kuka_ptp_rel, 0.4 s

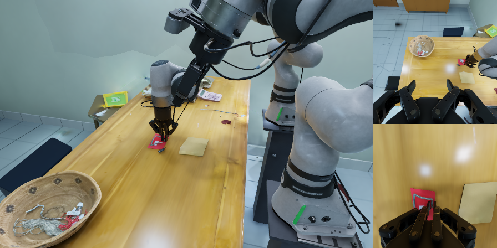R joints 50 38 -18 -109 19 145 111, 526 28 21, 0 0 -100, -100 2 0, 15. L joints 9 -64 4 -164 -2 127 10, 345 365 386, 46 0 -89, 2 -100 1, 89. Camera 203 850 603, 22 -84 -50, -97 -25 0

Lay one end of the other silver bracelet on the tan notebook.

R: PTP_REL {A1 0.34, A2 0.07, A3 -0.23, A4 0.02, A5 -0.26, A6 0.03, A7 0.76}
R: GRIP(25.7)
